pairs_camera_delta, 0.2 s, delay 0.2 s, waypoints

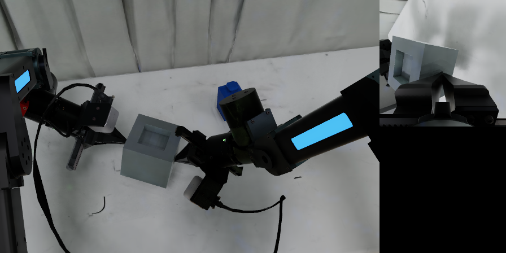R -17 58 820, -72 18 67, 65 49 58, 0. L -127 28 829, 82 39 42, 25 -90 35, 0. Camera 783, 0 -60 -80

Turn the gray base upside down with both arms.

R: position x=-5 y=-17 z=-24 rotation rx=-25.6 ry=+0.3 rz=+23.3 | L: position x=+6 y=-9 z=-11 rotation rx=-30.9 ry=-12.1 rz=-19.9
